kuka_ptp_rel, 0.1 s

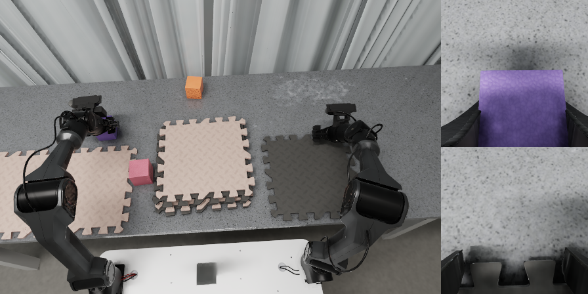R joints -26 96 -62 27 28 -38, 403 -431 17, 58 -1 -81, -5 -100 -2, 87. L joints 3 108 -81 0 35 -2, 476 350 43, 56 4 -83, 7 -100 0, 58. Camera -104 -34 795, 52 -2 -85, -7 -100 -2

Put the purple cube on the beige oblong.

R: PTP_REL {A1 -0.04, A2 -0.27, A3 -0.64, A4 -0.49, A5 0.80, A6 0.60}
R: GRIP(87.2)
L: PTP_REL {A1 0.00, A2 0.05, A3 -0.12, A4 0.01, A5 0.12, A6 0.00}
L: GRIP(49.7)
